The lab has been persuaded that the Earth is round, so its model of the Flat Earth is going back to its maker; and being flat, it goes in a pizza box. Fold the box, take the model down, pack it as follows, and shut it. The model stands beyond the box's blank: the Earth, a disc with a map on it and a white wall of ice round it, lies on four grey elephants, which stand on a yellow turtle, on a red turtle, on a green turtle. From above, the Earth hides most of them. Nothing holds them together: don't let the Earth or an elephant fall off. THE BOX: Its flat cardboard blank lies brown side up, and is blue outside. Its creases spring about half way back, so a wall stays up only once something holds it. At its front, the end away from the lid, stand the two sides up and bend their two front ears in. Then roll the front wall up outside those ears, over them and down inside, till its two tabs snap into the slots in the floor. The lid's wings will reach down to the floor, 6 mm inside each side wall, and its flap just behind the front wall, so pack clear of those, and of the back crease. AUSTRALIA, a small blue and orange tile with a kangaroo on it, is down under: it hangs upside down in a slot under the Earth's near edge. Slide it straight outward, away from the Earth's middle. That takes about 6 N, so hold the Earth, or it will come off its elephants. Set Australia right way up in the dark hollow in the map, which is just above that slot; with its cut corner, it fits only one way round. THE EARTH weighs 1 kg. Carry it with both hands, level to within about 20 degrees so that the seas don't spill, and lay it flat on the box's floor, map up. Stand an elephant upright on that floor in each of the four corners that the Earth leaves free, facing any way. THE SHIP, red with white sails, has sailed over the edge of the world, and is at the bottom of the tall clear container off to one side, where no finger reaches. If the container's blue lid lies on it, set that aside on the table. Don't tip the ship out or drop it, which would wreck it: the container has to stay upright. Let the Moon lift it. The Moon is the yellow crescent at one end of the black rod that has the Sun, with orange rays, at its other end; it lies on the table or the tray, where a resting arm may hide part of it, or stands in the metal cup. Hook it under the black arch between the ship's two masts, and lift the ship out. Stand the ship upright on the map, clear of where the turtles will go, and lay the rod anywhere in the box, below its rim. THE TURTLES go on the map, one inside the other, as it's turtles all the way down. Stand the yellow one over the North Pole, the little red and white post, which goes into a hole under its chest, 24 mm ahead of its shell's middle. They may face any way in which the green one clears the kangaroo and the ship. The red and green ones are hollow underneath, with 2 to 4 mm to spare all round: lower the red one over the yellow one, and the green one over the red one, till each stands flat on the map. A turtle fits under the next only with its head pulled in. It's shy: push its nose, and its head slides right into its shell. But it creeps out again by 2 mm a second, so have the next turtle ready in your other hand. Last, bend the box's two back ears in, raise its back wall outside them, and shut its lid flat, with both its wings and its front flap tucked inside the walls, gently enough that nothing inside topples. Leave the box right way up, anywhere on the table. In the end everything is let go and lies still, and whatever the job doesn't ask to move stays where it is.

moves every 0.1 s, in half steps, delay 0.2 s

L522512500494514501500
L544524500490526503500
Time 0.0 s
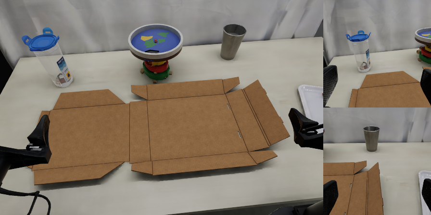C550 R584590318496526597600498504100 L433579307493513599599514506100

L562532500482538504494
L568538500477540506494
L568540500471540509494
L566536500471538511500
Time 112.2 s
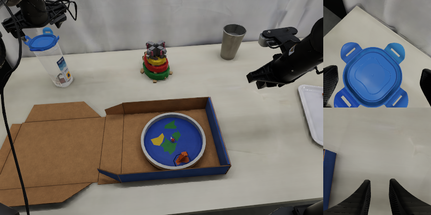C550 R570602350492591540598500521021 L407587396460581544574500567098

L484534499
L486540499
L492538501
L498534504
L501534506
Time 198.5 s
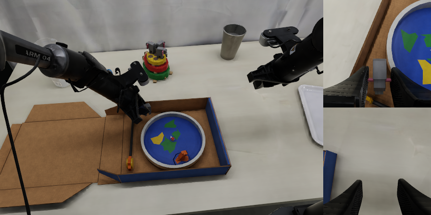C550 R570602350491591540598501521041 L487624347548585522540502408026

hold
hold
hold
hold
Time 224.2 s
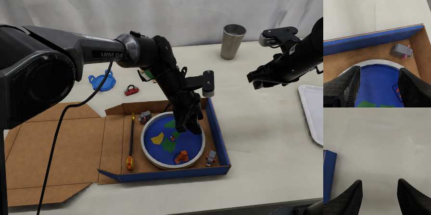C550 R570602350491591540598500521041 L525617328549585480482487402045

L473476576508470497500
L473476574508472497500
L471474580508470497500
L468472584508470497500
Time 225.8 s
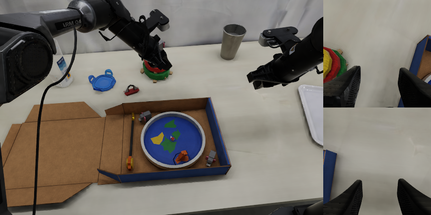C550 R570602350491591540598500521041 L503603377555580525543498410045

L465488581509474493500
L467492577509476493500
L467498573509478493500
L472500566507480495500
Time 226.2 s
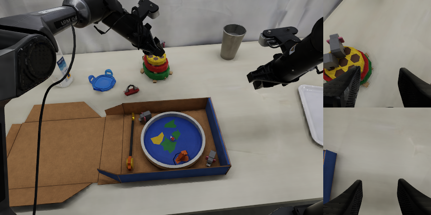C550 R570602350491591540598500521041 L497600389553577536555500417045

L475502558507482495500
L482500545506486497500
L485502537506490497500
L487502533504492496500
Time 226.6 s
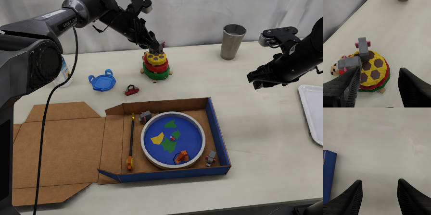C550 R570602350491591540598500521041 L492601399551574543564500423045

L487504531504492496500
L490504527504492496500
L490504525504492498500
L492502525504492496500
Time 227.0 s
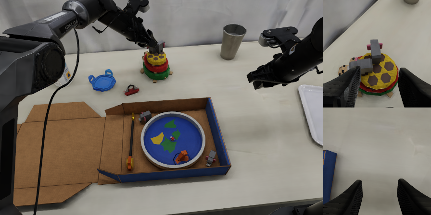C550 R570602350491591540598500521041 L491602402551573545566501425045

L492502527504492496500
L492500523504494498500
L494498518502494498500
L497496512
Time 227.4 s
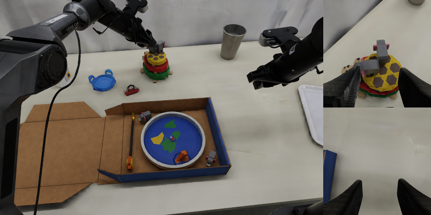C550 R570602350491591540598500521041 L490603405550573547568500426045

L497496508
L497498508
L497500508
L497500506
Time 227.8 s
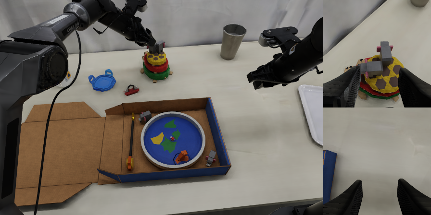C550 R570602350491591540598500521041 L490603406550573547569500427045

L498500504
L498500504
hold
hold
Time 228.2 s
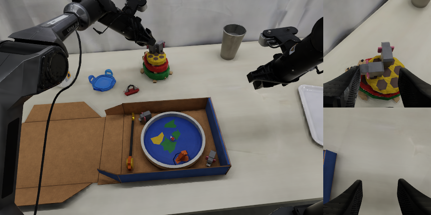C550 R570602350491591540598500521041 L489603406550572548569500428045

hold
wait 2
L503510506
L507518513
L506524519
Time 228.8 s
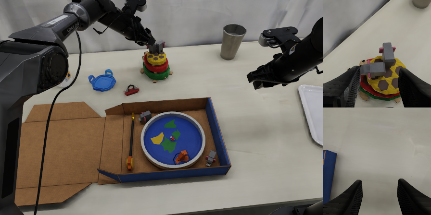C550 R570602350491591540598500521041 L489603407550572548569501428045

L506526519500498500500
L505518510
L504508502
L504498500
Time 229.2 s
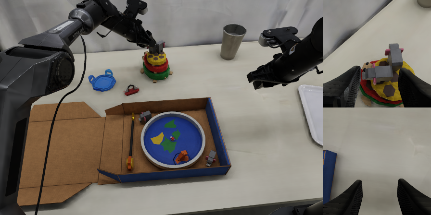C550 R570602350491591540598500521041 L489607410549572549570501429045

L504494500
L506502501
L506512503
L506518505
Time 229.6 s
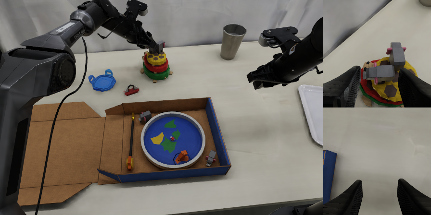C550 R570602350491591540598500521041 L489608410549572549570501429045

L508522503
L508514503
L508506501
L510500499
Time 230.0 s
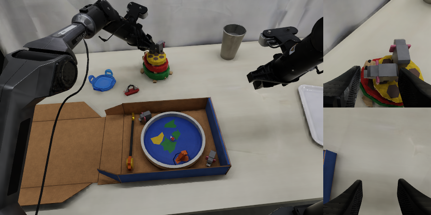C550 R570602350491591540598500521041 L489611411548572549571500430045

L510496499
L510496499
L510496497
L508496497502502500460
L506498499500502500460
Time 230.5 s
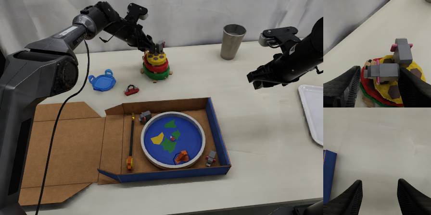C550 R570602350491591540598500521041 L489612411548572549571501430045

L502500498500500498465
L500498498500500498465
L500500498498500500465
L498476498
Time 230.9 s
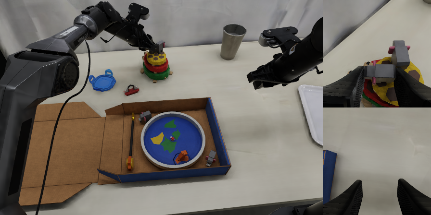C550 R570602350491591540598500521041 L490611411549572550571501429035

L498454496
L501436492498498502490
L501428488498496502490
L515434469493486505490
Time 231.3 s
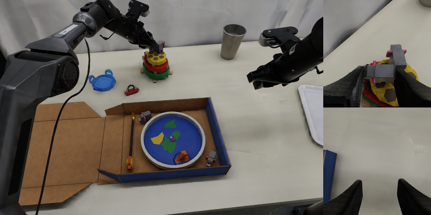C550 R570602350491591540598500521041 L490608411549572549571500429035

L528446452491478509490
L538466437489474511490
L542482433489472511490
L536490439493472509490
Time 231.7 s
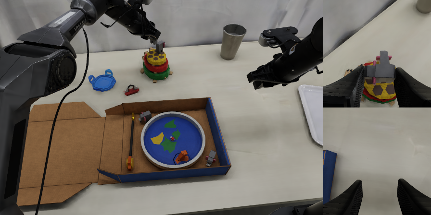C550 R570602350491591540598500521041 L493598406543576549576500435035

L529490444497474510490
L527494448501476508490
L527500448503478508490
L531510447505480507490
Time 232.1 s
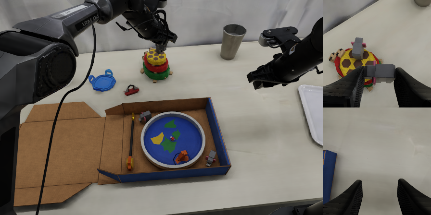C550 R570602350491591540598500521041 L501597394531581550584501445035

L533518445505482507490
L535520443506484505490
L537520443508488505490
L537518443510490501490
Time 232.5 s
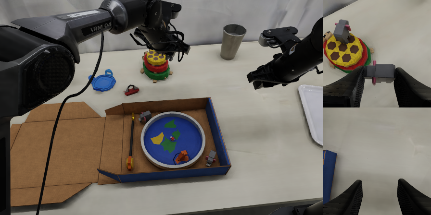C550 R570602350491591540598500521041 L507601382521582553589506455035

L539518443510492499490
L539518443510496497490
L541518443510498497490
L541518441510500495490
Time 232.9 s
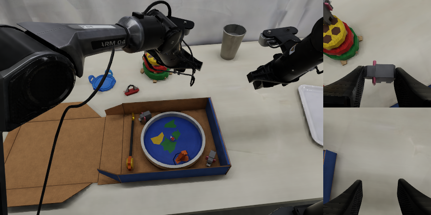C550 R570602350491591540598500521041 L513605373518581556591508459035

L543518442511502493490
L543518442509504489490
L541518443507506489490
L539520447503506488490
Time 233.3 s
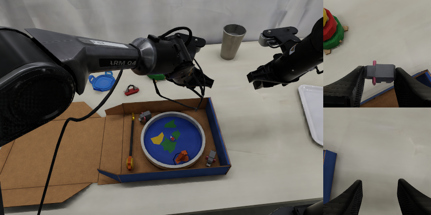C550 R570602350491591540598500521041 L520610361520578559591508460035

L536522451501506490490
L525512470501504492490
L518518476501504494490
L514522481
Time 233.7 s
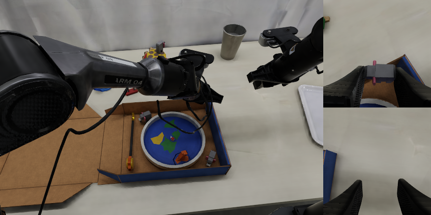C550 R570602350491591540598500521041 L525614353525577559591503458035

L514528479498504498490
L514528483
L507532489
L503530494
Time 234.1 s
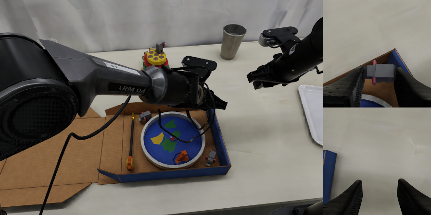C550 R570602350491591540598500521041 L528616350528576559590500457035

L500528496
L500526498
L500526498
L500528498
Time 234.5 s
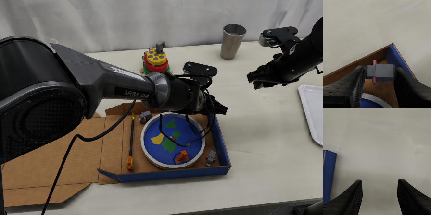C550 R570602350491591540598500521041 L528620349528576558590500457035

L500522496
L498516496
L498512498
L500510498
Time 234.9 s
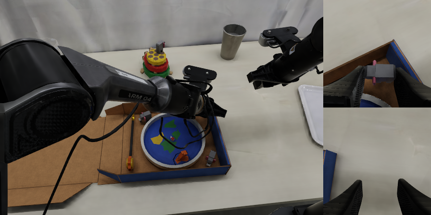C550 R570602350491591540598500521041 L529622349528576558590500457035

L498510498
L498510498
L498508498
L500504498
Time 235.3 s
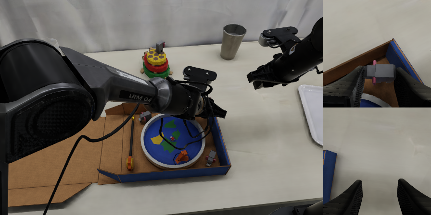C550 R570602350491591540598500521041 L529623349528576558590500457035

L500502500
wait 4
R480498518500494500500 L500508500
R459498534500486502500 L500518500
R446498545500482504500 L500526500
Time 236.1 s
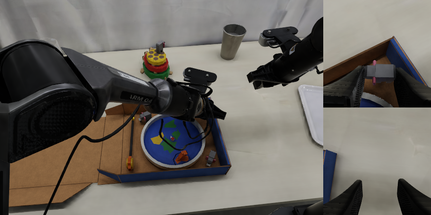C550 R570602350491591540598500521041 L529624349528576558590501456035

R442500547500480504500 L500530500
R438502547500478504500 L502530500
R433500550500478504500 L502528500
R431500552502478504500 L500518500
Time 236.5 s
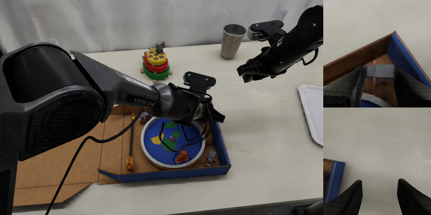C550 R563601357487591540596501528041 L529628349528576558590501456035

R429500554502478504500 L500508500
R429502552502478504500 L498506500
R429502552502478504500 L498508500
R429502552503478506500 L498510500
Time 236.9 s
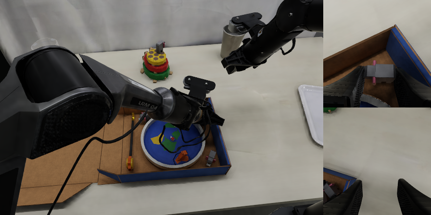C550 R551601368480589540591503540041 L529630349529576558589500455035

R427502552503478506500 L498512500
R427502552503478506500 L498512500
R427500550505480507500 L498512500
R427500550505480507500 L498508500
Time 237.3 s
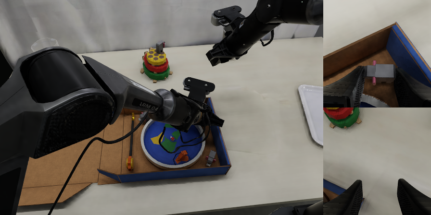C550 R542601376473587540587504549041 L529632349529576558589500455035

R427500550507480507500 L498504500
R427500550507480507500 L498504500
R427500550509480507500 L498504500
R425500550509480507500 L498504500
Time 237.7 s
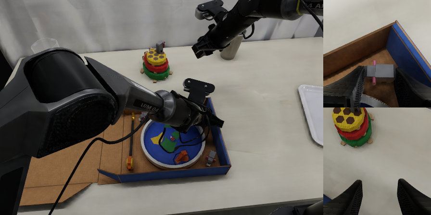C550 R532601385466584542582505557041 L529633349529576558589500455035

R425500550509480507500 L498504500
R425500550511480507505 L498504500
R428500546511482507505
R447500529508486505500
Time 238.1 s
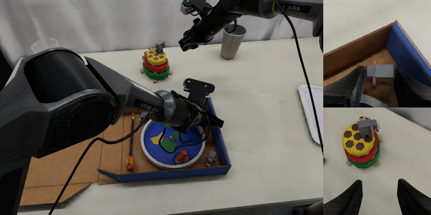C550 R520600396458580544575503566043 L529633349529576558589500455035

R454502526508488505500
R456502524508488505500
R456504524508488505500
R462504517506490505500
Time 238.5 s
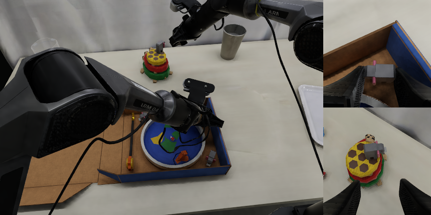C550 R513600401454576545571502570045 L529633349529576558589500455035

R467506513504492504500
R469506511504492504500
R471506509504492502500
R473506508502492502500
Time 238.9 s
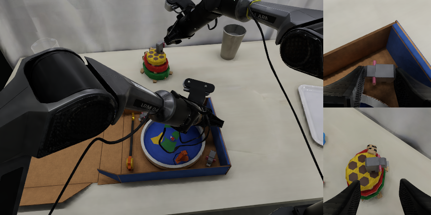C550 R509601405450573546569500573045 L529633349529576558590500455035

R475504506502494502500
R475504506502494502500
R476506504502494502500
R480506500500494502500
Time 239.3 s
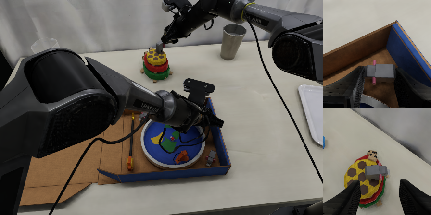C550 R506602407449572547567500574045 L529633349529576558589500455035

R484504497
R486502495
R488502495
R488502495
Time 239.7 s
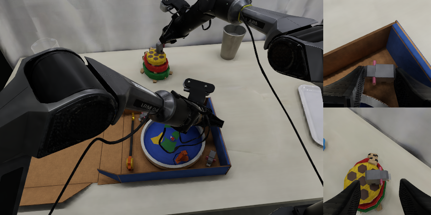C550 R505602408448571547566499575045 L529633349529576558589500455035

R488504495
R490502495
R494500495
hold
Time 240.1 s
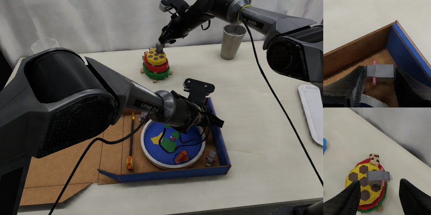C550 R504602408447571546566500575045 L529633349529576558589500455035

hold
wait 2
R497512508502498500500 L500496500
R495524516502496500500 L500494500
R492532521502494500500 L500494500
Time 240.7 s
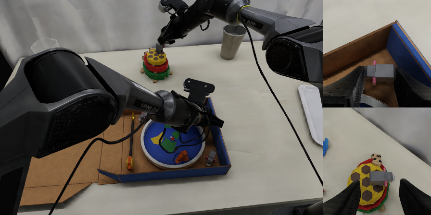C550 R503603408447571545565500576045 L529633349529576558589500455035

R492536521500494500500 L500494500
R499526516 L500494500
R501512508 L500494500
R507502507 L500494500500500498514
